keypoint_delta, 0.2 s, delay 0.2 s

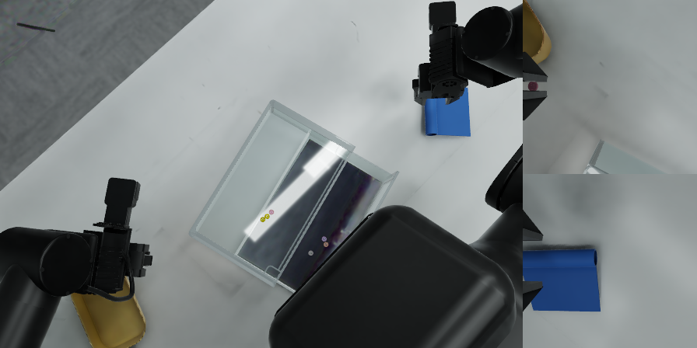R 357 942 314, 25 97 -1, 97 -25 -3, 40. L -233 908 -10, 0 100 0, 99 0 -11, 9. Camera 1030, 0 99 16, 100 0 0

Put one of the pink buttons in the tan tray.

R500500500504499500496501501 L466513469490500498509500499
